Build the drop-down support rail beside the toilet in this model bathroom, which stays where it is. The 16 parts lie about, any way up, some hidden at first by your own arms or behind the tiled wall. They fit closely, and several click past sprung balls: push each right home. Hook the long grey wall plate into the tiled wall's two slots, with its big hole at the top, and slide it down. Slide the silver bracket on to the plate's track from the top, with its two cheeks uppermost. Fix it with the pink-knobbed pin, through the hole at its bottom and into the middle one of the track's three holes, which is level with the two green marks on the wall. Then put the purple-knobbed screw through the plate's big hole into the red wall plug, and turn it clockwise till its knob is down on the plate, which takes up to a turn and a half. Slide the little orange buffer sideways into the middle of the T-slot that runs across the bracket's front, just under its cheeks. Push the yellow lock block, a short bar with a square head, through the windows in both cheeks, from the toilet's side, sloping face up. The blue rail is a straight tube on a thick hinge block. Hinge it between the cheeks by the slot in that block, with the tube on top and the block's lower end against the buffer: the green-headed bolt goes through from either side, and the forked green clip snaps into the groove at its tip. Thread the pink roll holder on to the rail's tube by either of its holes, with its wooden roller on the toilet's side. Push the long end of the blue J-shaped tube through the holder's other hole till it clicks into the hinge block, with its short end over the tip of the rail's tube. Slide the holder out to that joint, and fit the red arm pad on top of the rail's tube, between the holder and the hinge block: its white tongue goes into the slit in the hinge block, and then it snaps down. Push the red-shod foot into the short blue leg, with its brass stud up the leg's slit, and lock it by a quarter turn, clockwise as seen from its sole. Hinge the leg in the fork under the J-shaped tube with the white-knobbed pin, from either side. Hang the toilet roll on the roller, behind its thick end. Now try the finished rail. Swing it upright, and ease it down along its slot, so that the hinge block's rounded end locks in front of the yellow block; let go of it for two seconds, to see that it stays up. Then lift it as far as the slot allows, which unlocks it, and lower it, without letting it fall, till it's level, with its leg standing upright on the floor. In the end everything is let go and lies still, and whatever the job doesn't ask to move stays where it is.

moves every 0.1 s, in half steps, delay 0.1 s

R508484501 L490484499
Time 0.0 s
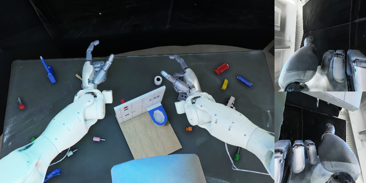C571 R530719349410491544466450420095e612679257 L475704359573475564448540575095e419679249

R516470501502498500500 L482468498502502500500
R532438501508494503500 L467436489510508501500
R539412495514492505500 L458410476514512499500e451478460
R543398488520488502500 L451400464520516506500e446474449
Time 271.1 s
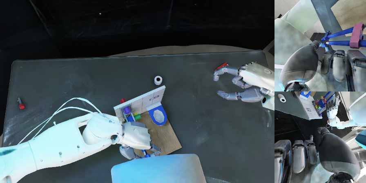C571 R564677315422562499518520404031e641647222 L512719265527586456588497547012e409655247

L499504508
L497506508
L497506508
L497506508
L495506508
L495504508
L495504508
L495504508
L495504508
L495504508
L495504508
L497504508
L497506508
L495506508
L495504508
L495504508
L496506504506500503490
L496508498510504503490
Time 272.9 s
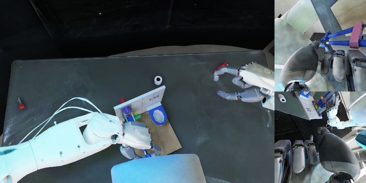C571 R564677315422562499518520404031e641647222 L512719265526586456588497547012e409655248

L496508496512506503490
L499506494510506503490
L501504494506504503490
L501504494506504501490
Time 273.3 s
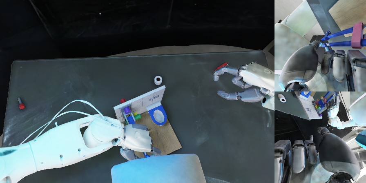C571 R564677315422562499518520404031e641647222 L512721264523589461590495543012e409654247

L498502496
hold
hold
hold
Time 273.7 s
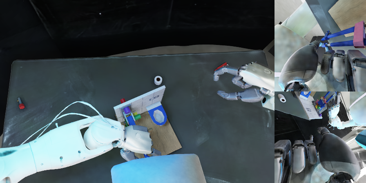C571 R564677315422562499518520404031e641647222 L512721263523590463591494542012e408654247

hold
L502500500
L504498500500498500490
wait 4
L500500500
L498500498498502500490
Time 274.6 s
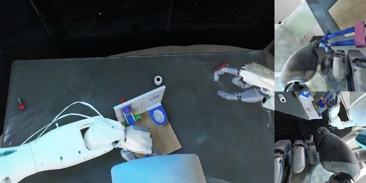C571 R564677315422562499518520404031e641647222 L512721263523590463590494542012e408654247

hold
hold
hold
hold
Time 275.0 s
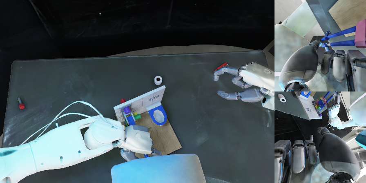C571 R564677315422562499518520404031e641647222 L512721263523590463591494542012e409654247

L498500502
L495498506
L495498508
L497500508
L497500508
